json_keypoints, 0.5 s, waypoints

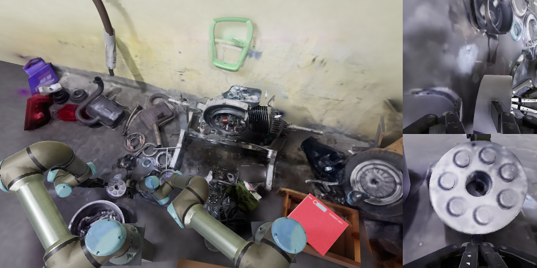R 374 478 15, 7 70 -71, 100 -9 0, 0. L 392 610 82, 8 -65 -76, 4 -76 65, 42. Camera -114 -8 1547, 52 -1 -85, -1 -100 0
{"right": {"points": [365.6, 393.2, 99.3, 363.5, 478.7, 14.6, 383.7, 476.8, 14.6]}, "left": {"points": [382.7, 688.0, 173.4, 393.0, 587.0, 102.3, 390.5, 633.9, 62.2]}}

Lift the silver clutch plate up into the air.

{"right": {"points": [365.5, 393.2, 99.4, 363.6, 478.7, 14.6, 383.5, 476.9, 14.7]}, "left": {"points": [379.2, 698.7, 151.2, 390.4, 585.9, 101.1, 389.8, 624.2, 52.7]}}
